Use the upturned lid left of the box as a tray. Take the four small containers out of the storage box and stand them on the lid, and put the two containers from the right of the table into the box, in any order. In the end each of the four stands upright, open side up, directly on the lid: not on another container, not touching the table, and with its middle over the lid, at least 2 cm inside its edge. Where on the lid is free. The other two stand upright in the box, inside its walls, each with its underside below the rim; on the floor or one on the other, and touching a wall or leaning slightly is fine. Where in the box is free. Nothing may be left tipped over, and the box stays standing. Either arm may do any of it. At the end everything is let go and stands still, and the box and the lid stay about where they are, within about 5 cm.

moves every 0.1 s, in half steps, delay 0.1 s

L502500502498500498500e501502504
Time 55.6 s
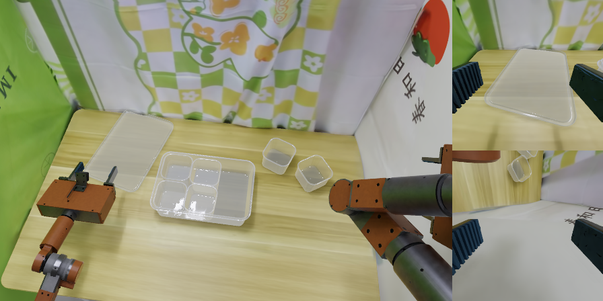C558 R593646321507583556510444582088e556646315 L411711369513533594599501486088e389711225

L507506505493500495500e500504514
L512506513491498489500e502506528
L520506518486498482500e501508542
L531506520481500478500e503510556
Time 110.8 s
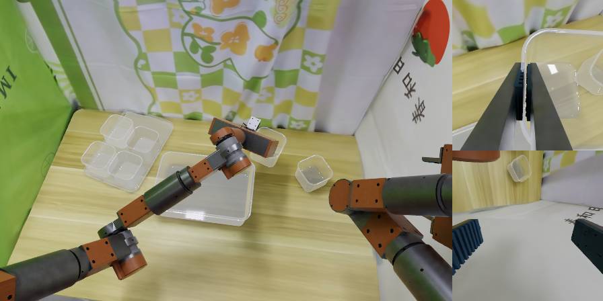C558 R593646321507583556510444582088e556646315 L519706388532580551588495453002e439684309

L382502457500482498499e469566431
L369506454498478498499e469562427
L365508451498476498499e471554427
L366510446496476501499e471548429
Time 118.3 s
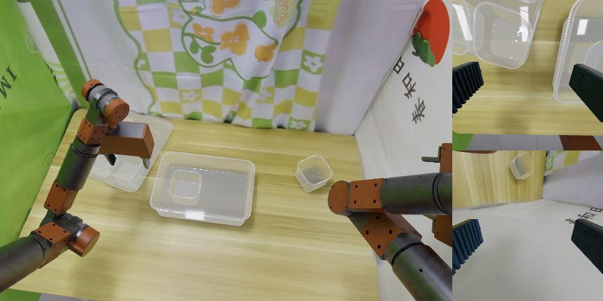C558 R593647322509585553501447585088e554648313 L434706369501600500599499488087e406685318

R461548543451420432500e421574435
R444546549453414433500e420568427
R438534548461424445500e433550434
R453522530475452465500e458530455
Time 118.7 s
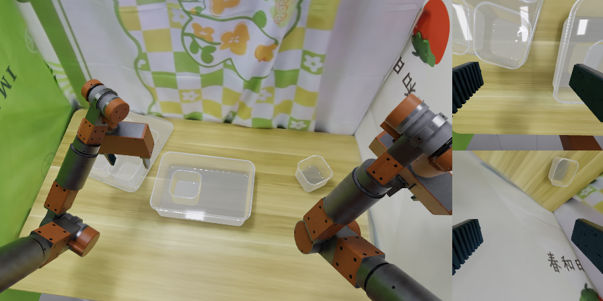C558 R585655332528590534436491576088e540661302 L434706369501600500599499488087e406685318

R479510511490482487500e484512482
R494504501
hold
hold
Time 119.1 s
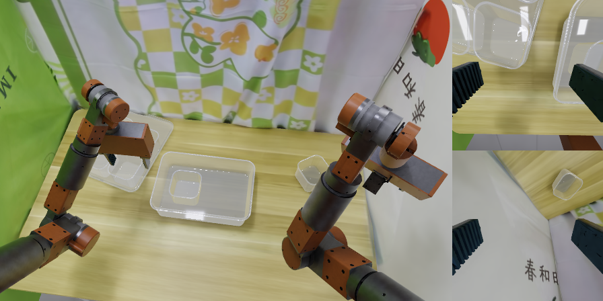C558 R580657335533589531425504566088e535665297 L434706369501600500599499488087e406685318

hold
R501500504500496498500e502502500
R502500512497488492500e506506501
R501500524494476485500e514512500
R501502536489464477500e520518499
R500506544484454470500e524522499
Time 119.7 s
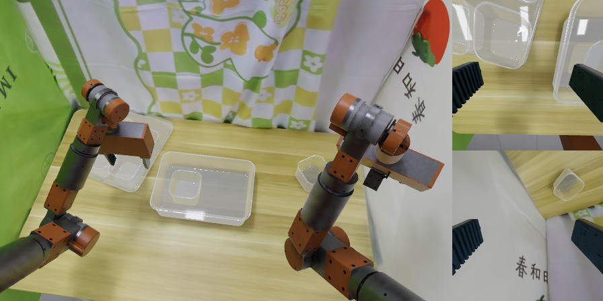C558 R580657339536587533417513554088e537666297 L434706369501600500599499488087e406685318

R494510549481446464500e530528496
R489518556477440459500e536532495
R485528558470434455500e540532495
R483538557466432454500e543534492
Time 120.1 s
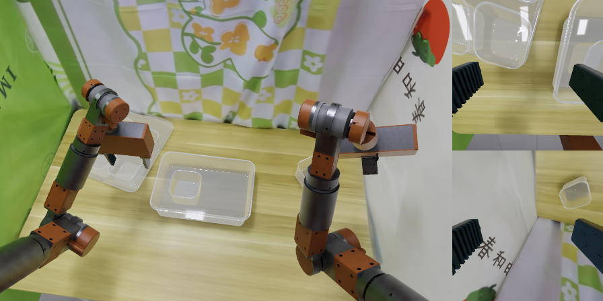C558 R578660351545581537411544510088e544672296 L434706369501600500599499488087e406685318

R479550557462430452500e545534492
R476562551457428451500e547534490
R477576543453430450500e549534488
R478588535452432452500e551532485
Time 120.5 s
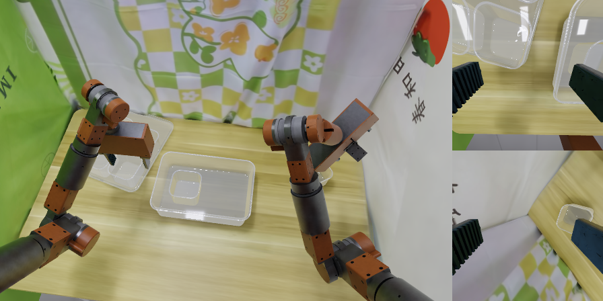C558 R572672363552575540444566450088e554680294 L434706369501600500599499488087e406685318

R483596526450434454500e549530486
R490602515450440456500e548528484
R495604507451446462500e544524484
R502600498453450466500e540522485
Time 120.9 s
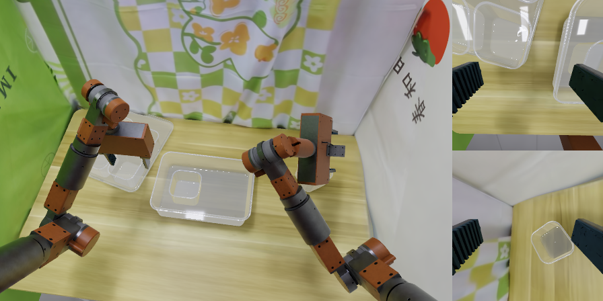C558 R568693369557572539500548412088e564686290 L434706369501600500599499488087e406685318

R507592493458456469500e538520485
R511582489462464475500e533514488
R511568489469472480500e525512491
R509550491478480485500e517508492
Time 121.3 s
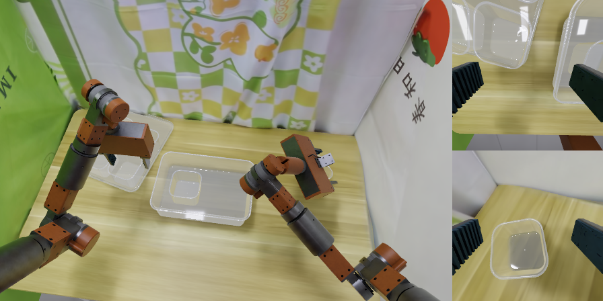C558 R569713367561571536536516408088e572690287 L434706369501600500599499488087e406685318

R507528493487490492500e509504495
R504510498496496499500e504502499
hold
hold
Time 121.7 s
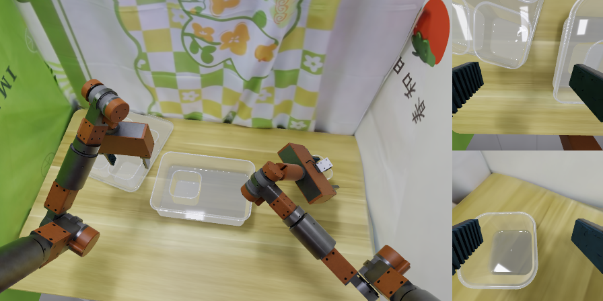C558 R570718366562571535543506410088e574691286 L434706369501600500599499488087e406685318

hold
hold
R502512498500502498460
R503522496500504498460
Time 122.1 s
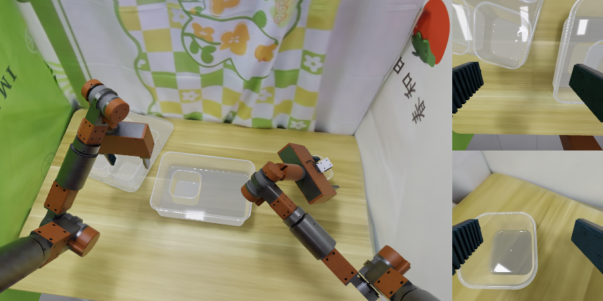C558 R570719366562570535543506410083e574692286 L434706369501600500599499488087e406685318

R505526495500504500460e475518475
R505528495500502500464e468520470
R503530492498504500476
R501528496498502500489
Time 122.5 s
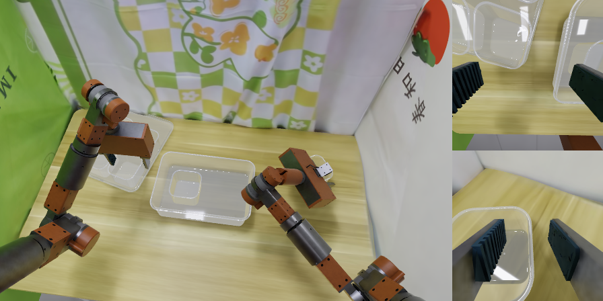C558 R572724365564570533541505409038e571694282 L434706369501600500599499488087e406685318

R502524500
R500514498500500500467e484508486
R500504498500500500468e482506488
R500502498500502500478
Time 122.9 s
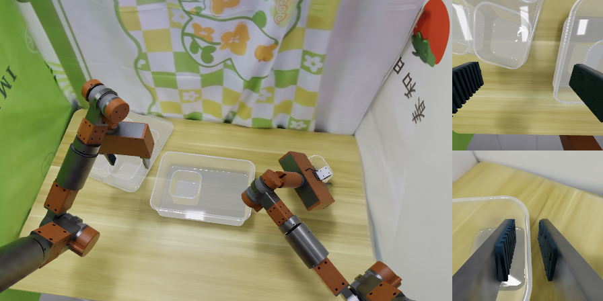C558 R573728365564570533541505409016e569696280 L434706369501600500599499488087e406685318

R500500500500500500491
hold
hold
hold
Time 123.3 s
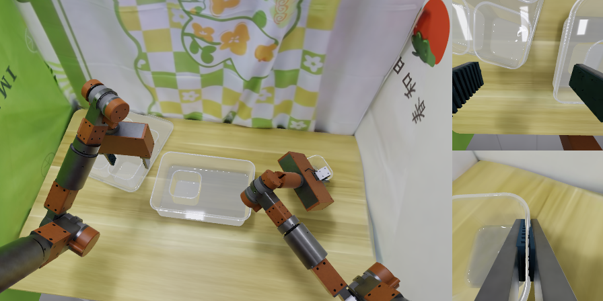C558 R572728365564570533541505409002e568696279 L434706369501600500599499488087e406685318

R500488500
R500476500
R500474500
R500472502
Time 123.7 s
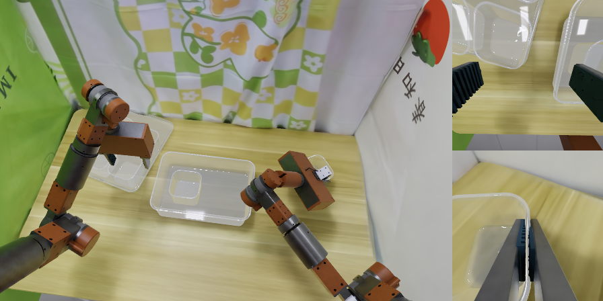C558 R572726364564570532541505409002e568696280 L434706369501600500599499488087e406685318

R500472502e484496500
R498472502e482498500
R498478500
R500478500
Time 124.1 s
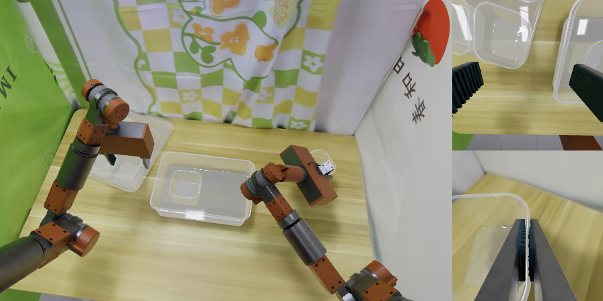C558 R572720365564570532541505409002e566695281 L434706369501600500599499488087e406685318

R500474500
R500472502
R500478502
R500478500
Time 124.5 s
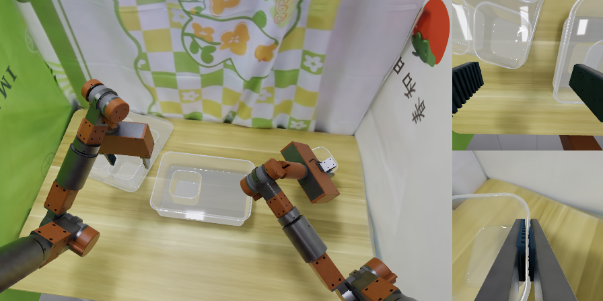C558 R572715365564570532541505409002e566693282 L434706369501600500599499488087e406685318

R498474500
R498472502
R500478502
R500490502
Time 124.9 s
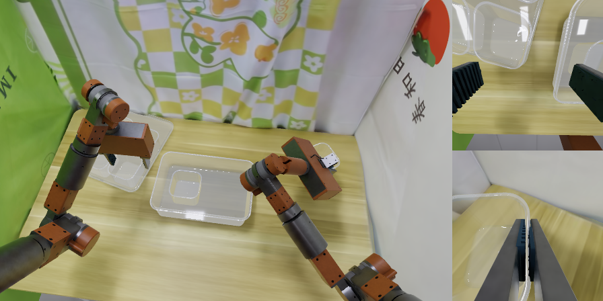C558 R572710365564570532541505409002e565692284 L434706369501600500599499488087e406685318

hold
hold
hold
R484500504500492502499e498500498
R443500515496472502499e491502493
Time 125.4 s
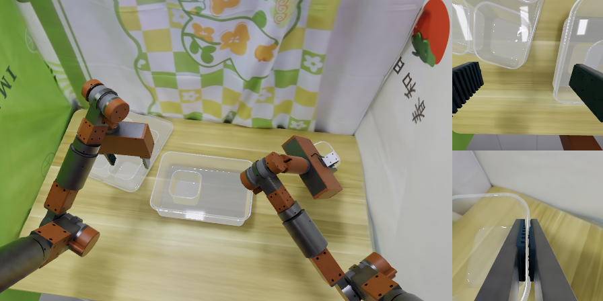C558 R572709365563570533542505409002e565692284 L434706369501600500599499488087e406685318

R390498524496446502499e482504488
R346492524497428504499e478508483
R318486511498418502499e475506481
R310476496502416502499e477508481
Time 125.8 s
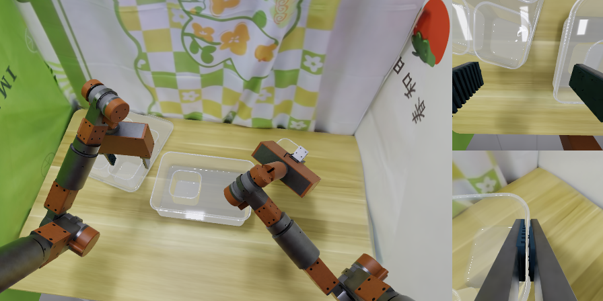C558 R545707370542572555577504436002e562693282 L434706369501600500599499488087e406685318

R322474480504424501499e478506483
R356474474506440499499e482504486
R415484479504464499499e489502491
R468494490502488500499e496502497
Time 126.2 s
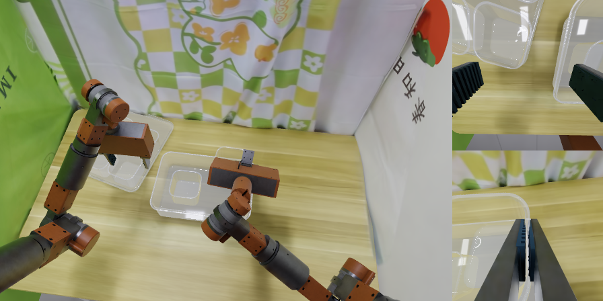C558 R511702366508571570598505483002e558694279 L434706369501600500599499488087e406685318

R496498499
hold
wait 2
R498512502
R499524504
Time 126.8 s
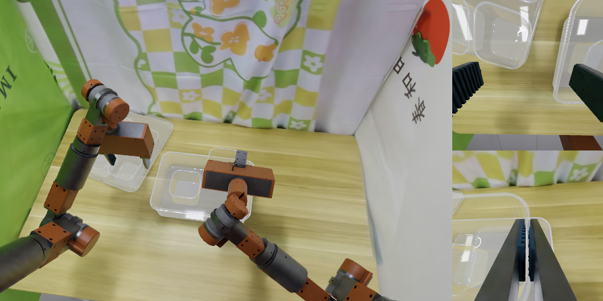C558 R508701365506570571599506486002e556694278 L434706369501600500599499488087e406685318

R499528504e477516465
R499528506e468518456
R500530502
R498526500
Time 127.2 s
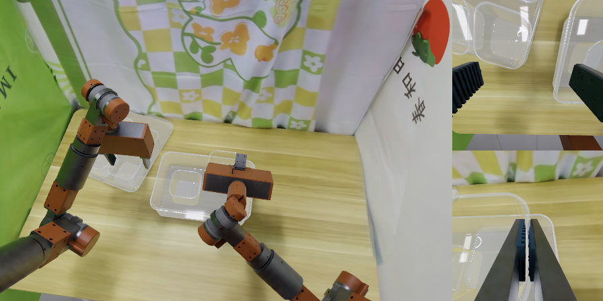C558 R508707367506570571599505486002e554697272 L434706369501600500599499488087e406685318

R500528500e482512468
R500528498e477514463
R499524496
R500522498
